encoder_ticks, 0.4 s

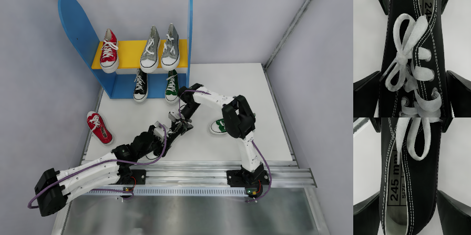R joints 39 126 100 -72 -57 -101, 232 43 72, -60 59 -54, 70 71 -1, 64. L joints -54 43 16 -6 -8 -4, 169 109 76, 60 -59 -53, -70 -71 0, 80. Camera -110 24 859, 47 3 -88, 0 -100 -3
2493,3485,3182,1229,1404,896,64,1432,2538,2227,1980,1953,2006,80

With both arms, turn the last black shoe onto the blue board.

2481,3478,3190,1183,1430,897,86,1428,2537,2226,1979,1946,2010,39
